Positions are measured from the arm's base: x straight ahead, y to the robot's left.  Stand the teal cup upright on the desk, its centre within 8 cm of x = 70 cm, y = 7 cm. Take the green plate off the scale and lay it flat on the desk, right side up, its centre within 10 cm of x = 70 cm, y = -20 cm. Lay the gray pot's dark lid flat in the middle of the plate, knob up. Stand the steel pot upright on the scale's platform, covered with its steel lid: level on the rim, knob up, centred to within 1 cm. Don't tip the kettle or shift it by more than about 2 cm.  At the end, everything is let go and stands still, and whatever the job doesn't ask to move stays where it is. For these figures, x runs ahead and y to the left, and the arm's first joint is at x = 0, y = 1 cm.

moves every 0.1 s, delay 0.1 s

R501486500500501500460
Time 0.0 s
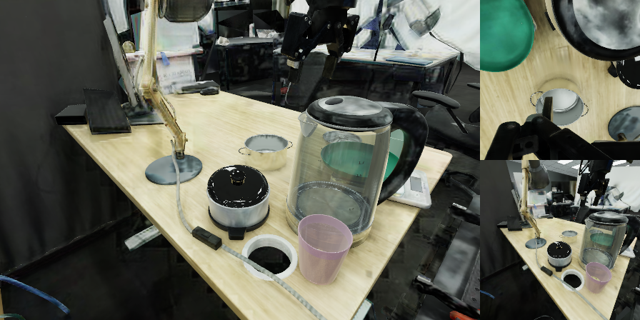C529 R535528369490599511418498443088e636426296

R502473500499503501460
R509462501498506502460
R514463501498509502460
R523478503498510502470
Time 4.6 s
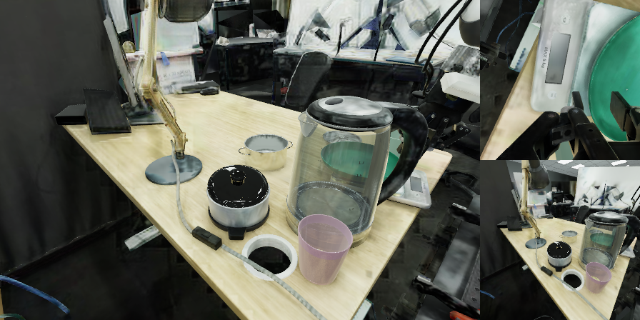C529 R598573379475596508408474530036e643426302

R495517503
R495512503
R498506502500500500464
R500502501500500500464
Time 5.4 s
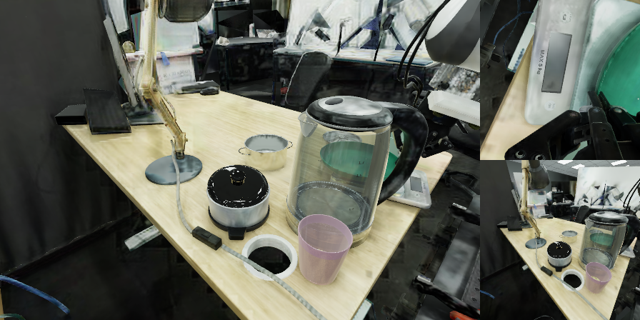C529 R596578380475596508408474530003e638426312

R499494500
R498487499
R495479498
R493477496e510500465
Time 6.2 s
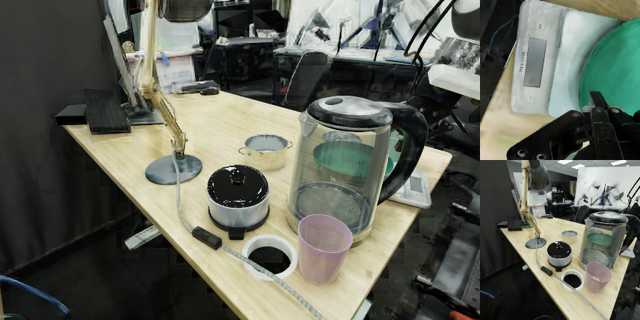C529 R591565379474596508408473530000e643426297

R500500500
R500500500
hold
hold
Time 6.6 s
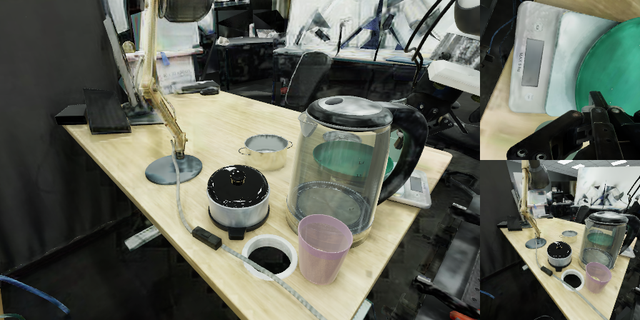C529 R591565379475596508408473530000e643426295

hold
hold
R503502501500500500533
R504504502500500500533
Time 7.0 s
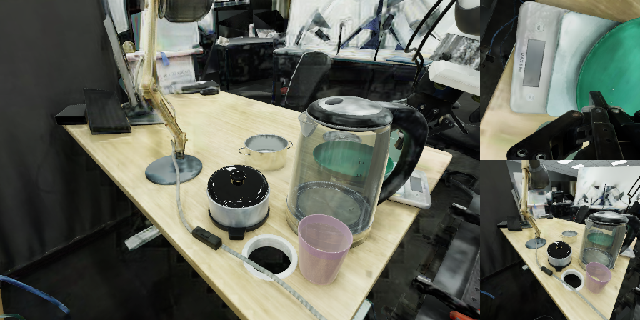C529 R591565379475596508408474530003e643426296

R506509504500500500530
R506512505500500500521
R502517505500500500512
R498517505
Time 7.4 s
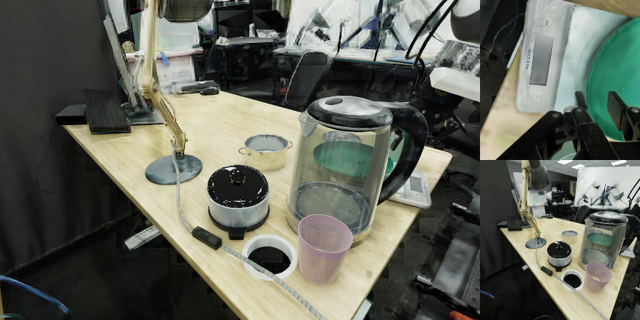C529 R594570380475597508408474530033e641426301

R497514504
R497510503
R498508502
R498509502
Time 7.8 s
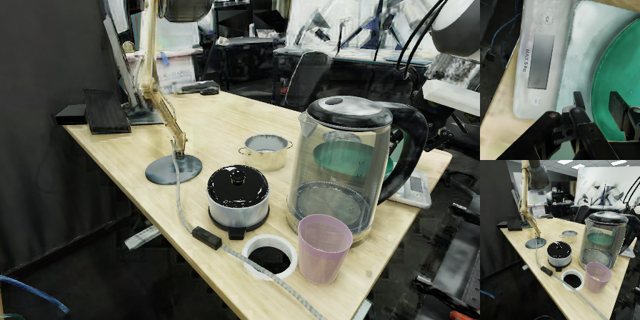C529 R593574381475596508408474530033e637426308

R498508503
R497507502
R498507501
R499507502
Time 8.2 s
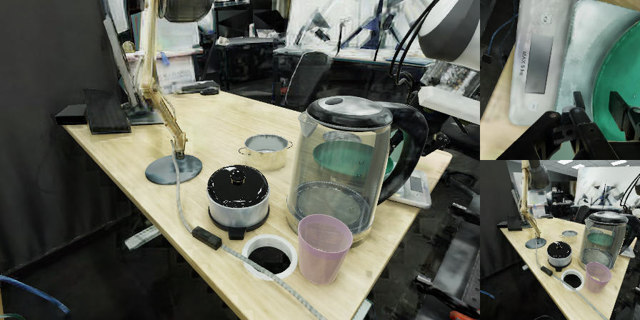C529 R592577381475596508408474530033e634426312

R499504503501500500467
R500502502501500500467
R500501500500500500470
R501501500500500500480
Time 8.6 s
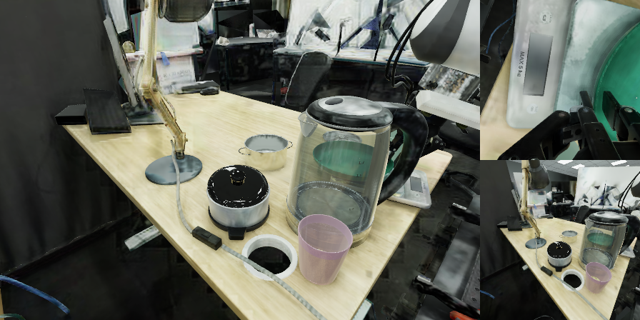C529 R592578381475596508408473530011e633426314

R501501501500500500489
R500501501
hold
hold
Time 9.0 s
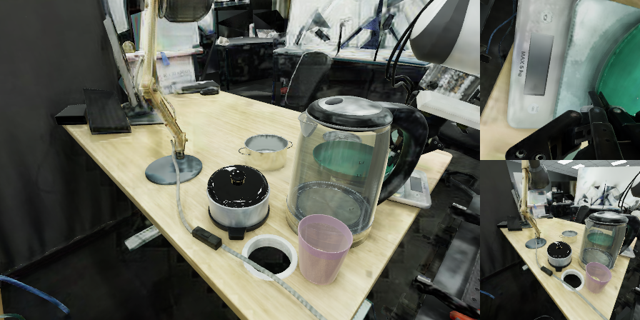C529 R592578382475596508408473529003e632426314

hold
hold
R500492500
R500484501
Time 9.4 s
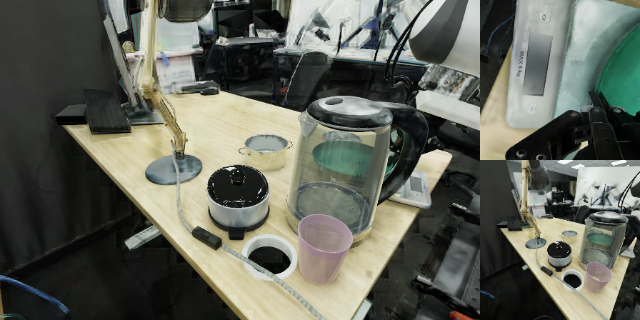C529 R592578382475596508408474529003e634426312

R495471503
R492465505
R494478504
R499493501
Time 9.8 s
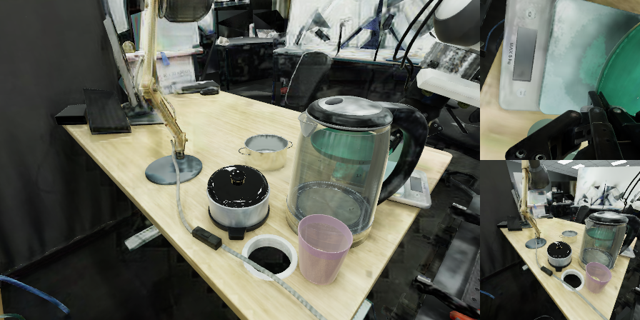C529 R589567384474596508408473529003e640426304

R502503499
hold
R499498499
hold
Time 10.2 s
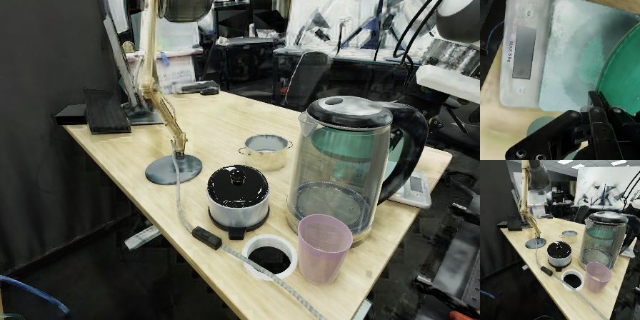C529 R589568384475596508408473529003e640426303

hold
hold
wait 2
R499491508
R497483516
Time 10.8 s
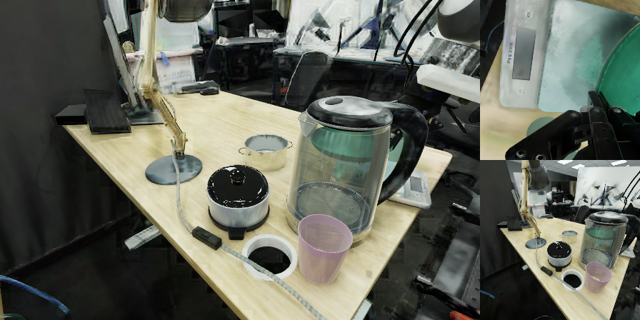C529 R589567384475596509408473530003e640426303

R496484526500498500497
R495492531499497500497
R495501535499496499497
R493502537499496500497
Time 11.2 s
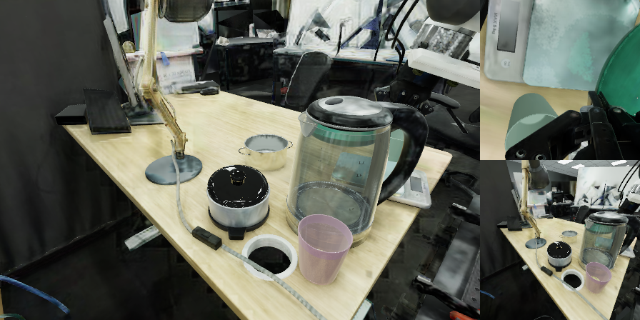C529 R588562396475596507407474526003e637426307

R493503535500496500497
R494504534500496500497
R494505534500496500497
R493505535500496501497
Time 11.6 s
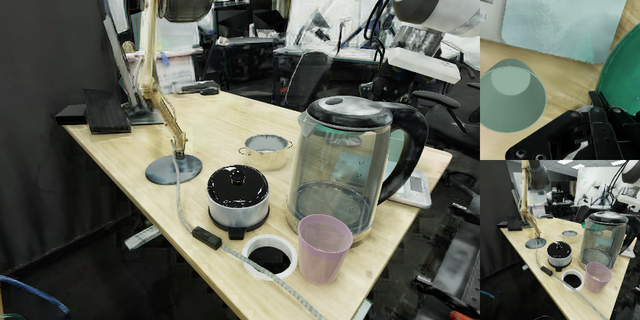C529 R585563410474596506406474521003e630428319

R494505535500496500497
R494506535500495500497
R494505535500496500497
R495505536499496500497
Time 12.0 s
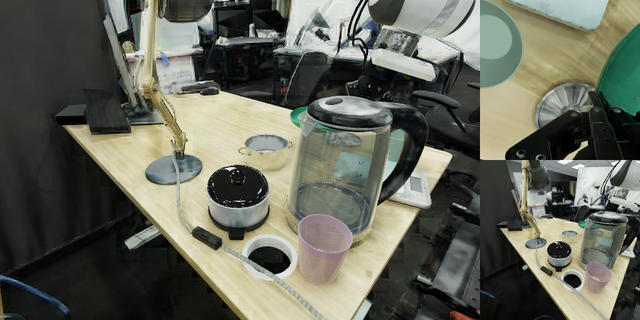C529 R582565424474596505405473515003e623432330

R495505535499496500497
R494505536500496500497
R495506535500496500497
R494506535500496500497
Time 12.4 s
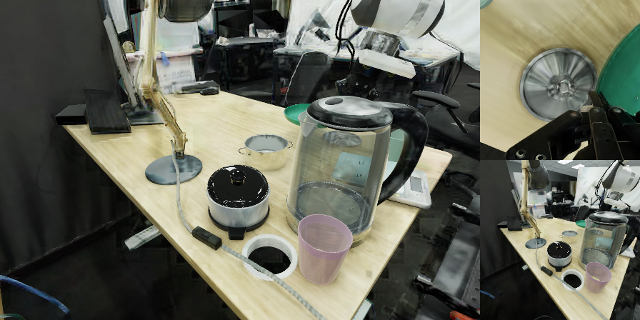C529 R580567437474596503404474510003e617437340

R494505535500496500497
R494505535500496500497
R494507534499495500497
R495508536500495500497
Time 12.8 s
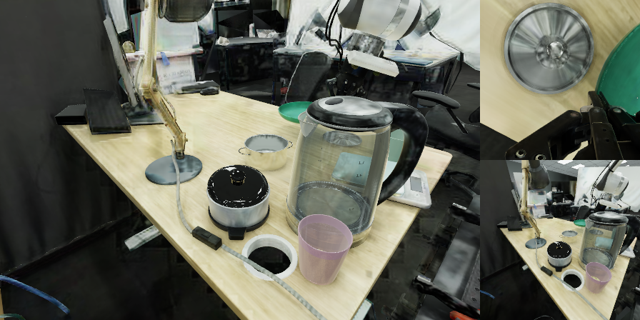C529 R578569451473596501404473504003e614445350

R495511535500496500497
R495513533500496500497
R495517529500496500497
R497518525500497500497
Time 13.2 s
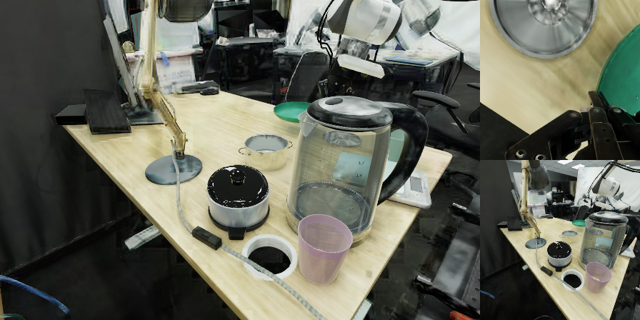C529 R576574464473596500404473499003e611454360

R497515517
R498513510
R499512506
R500513504500499500497
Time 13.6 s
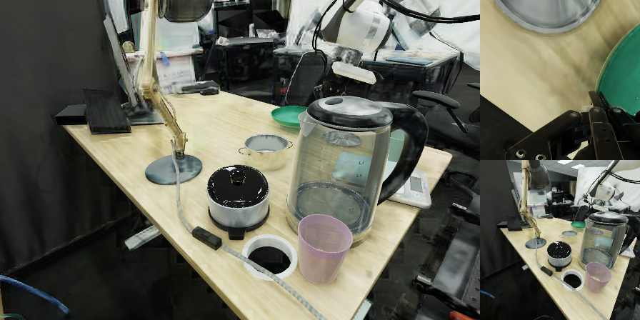C529 R575579468473596499404473498003e610460365

R499511505
R499507504
R500507503
R500507502
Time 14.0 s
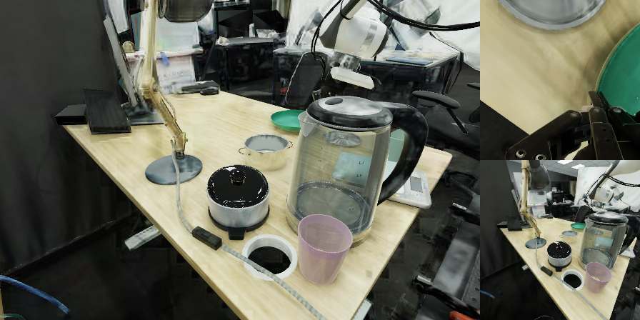C529 R575582470473596499404473497003e610463367

R500509501
R500508501
R500505502
R500504502
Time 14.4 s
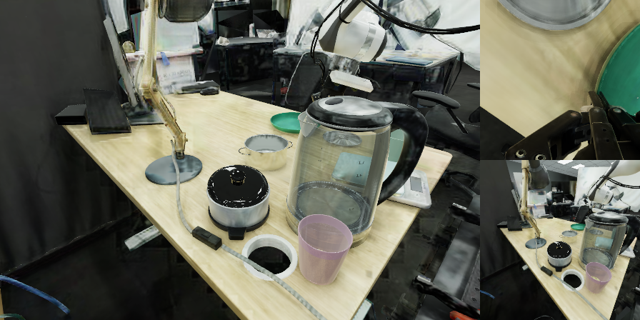C529 R575585469473596499404473497003e610464367

R500504501500500499527
R500503501500500499527
R501503501500500499525
R501502501500499499516
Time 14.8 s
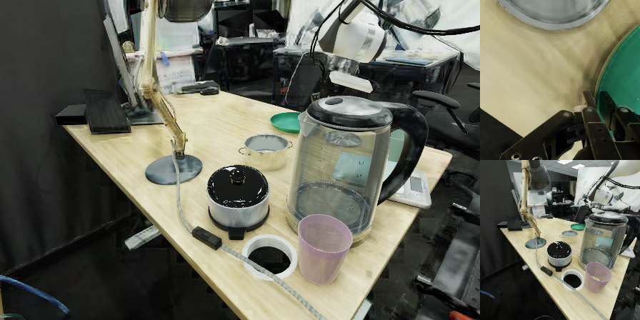C529 R574585470473596499404473497023e610464368

R502502500500499499507
hold
hold
hold
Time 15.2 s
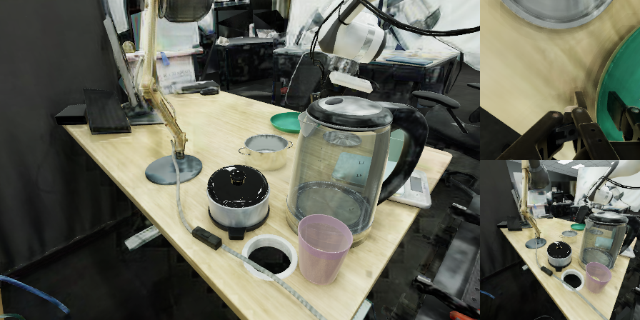C529 R575585470474596499404474497030e610463367

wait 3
R502487500
R504474499
R495469490500496500500
R486476480501492499500
R477487476502488497506
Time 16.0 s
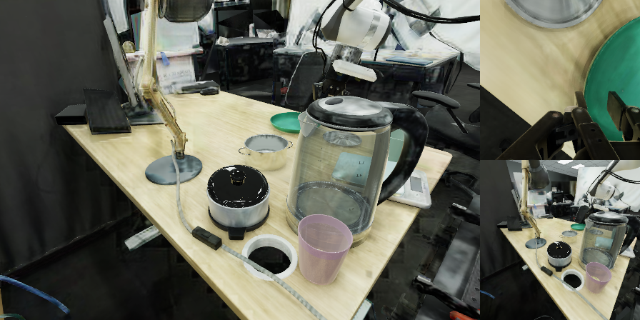C529 R573575467474597498404474490030e610459363

R477489476503485497506
R479489477502484497500
R480491476502484497500
R478493475502483497500
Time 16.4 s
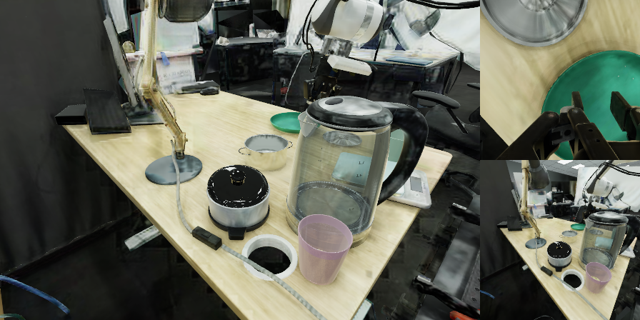C529 R563571457480598496408479467036e607453357

R477493474503483497500
R478493475503484497500
R478493476503484497500
R478494476502484497500
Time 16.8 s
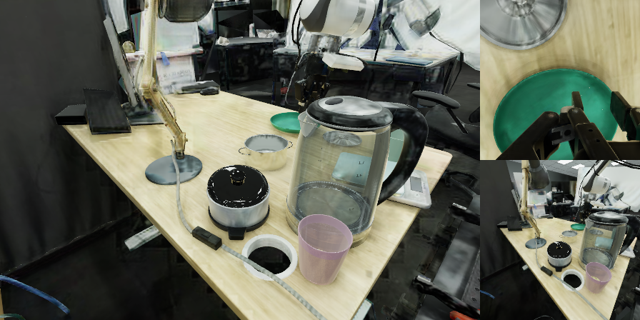C529 R553568447485599495418485444036e605450352

R479494476502484497500
R478493475502484497500
R477493475503484497500
R478493476503484496500
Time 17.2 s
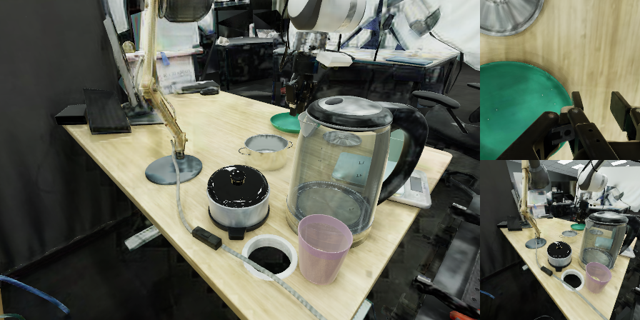C529 R544566437491599496433491426036e603447347

R479494476502484497500
R478493476502484497500
R479493476502484497500
R488496486502490498500
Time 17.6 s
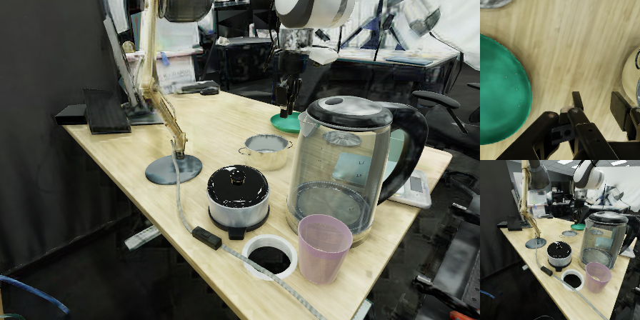C529 R534563428496600498453497412036e601445343

R490497488501492498500
R491497489501492498500
R485495484501492498500
R490496489501495499500
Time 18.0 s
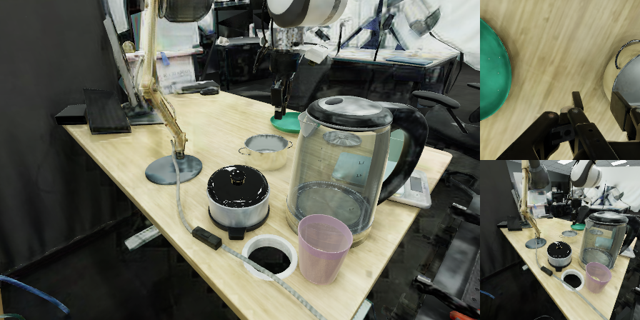C529 R529562422499600499464499407036e600445341

R496497494500497500500
R495498494
R493497491500498500500
R494498492
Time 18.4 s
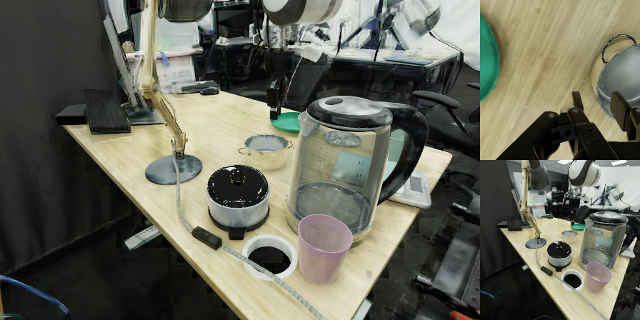C529 R527561420499600500467499406036e599444340

R496498494
R496498494500499500500
R496498494
R496498494
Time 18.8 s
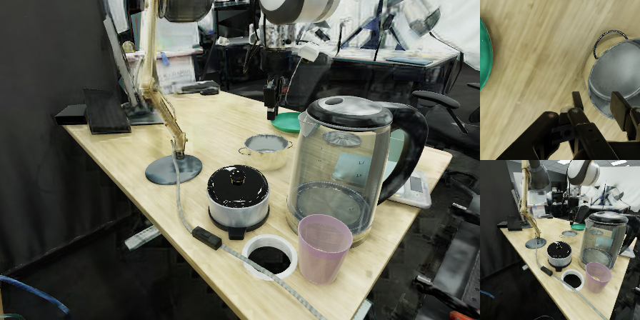C529 R525561418499600500469500405036e599444339

R499499497
hold
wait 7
R500510501
R500519502
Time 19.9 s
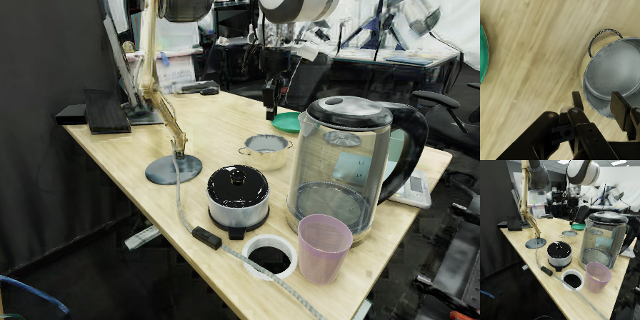C529 R525561417500600500468500405036e598444339

R499528503
R498529503
R498525502
R499523501
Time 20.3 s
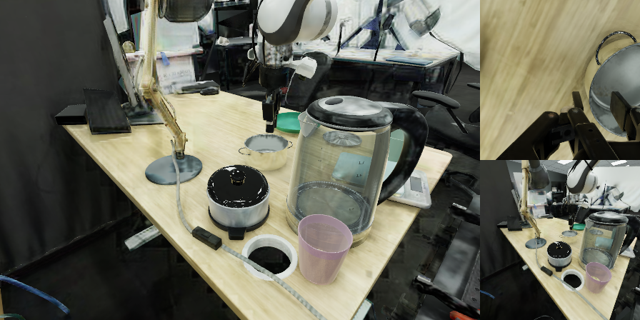C529 R525572418500600500468500405036e596448342

R499518501
R499514500
R498506501500499500464
R498502500500499500464
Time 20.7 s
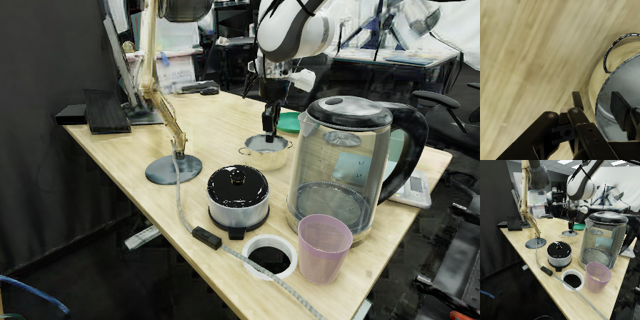C529 R525578418500600500469500405033e594450343

R498500501500500500467
R500501501500500500477
R500501501500500500486
R499501501500500500495
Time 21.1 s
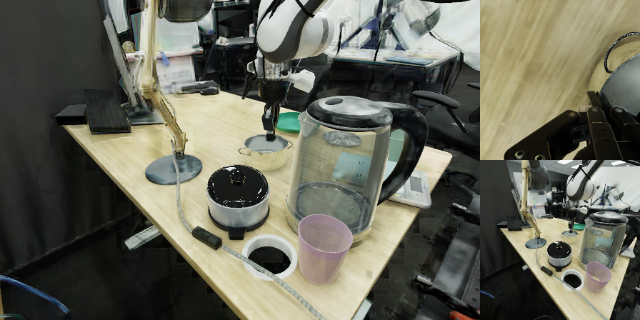C529 R524578418500600500469500405005e594450343

R499491501500500500495
R500480501500500500495
R501465500
R501457499
